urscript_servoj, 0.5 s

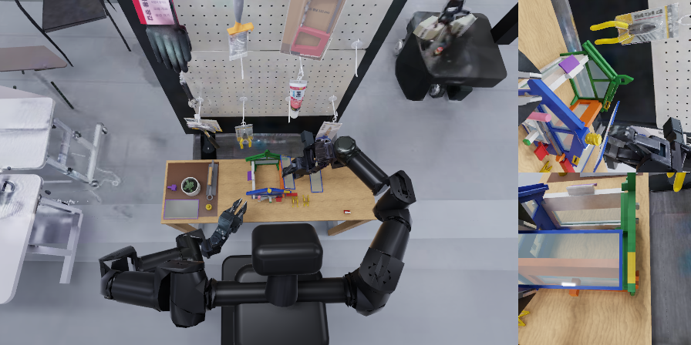R joints -63 -36 75 -69 -146 61 -43, 432 -91 204, -11 49 -86, 2 -87 -50, 56. L joints -16 66 -81 -123 38 -15 38, 311 114 204, 81 -48 -33, -51 -86 0, 17. Camera 63 48 1354, 32 -1 -95, -3 -100 0
servoj([-1.0909, -0.6314, 1.3058, -1.1988, -2.5529, 1.0586, -0.7508]) # right
rq_move(121) # right
servoj([-0.2740, 1.1544, -1.4164, -2.1545, 0.6633, -0.2657, 0.6640]) # left
rq_move(215) # left

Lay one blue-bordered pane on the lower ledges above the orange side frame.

servoj([-1.0791, -0.6055, 1.3067, -1.1745, -2.5204, 1.0513, -0.7239]) # right
rq_move(219) # right
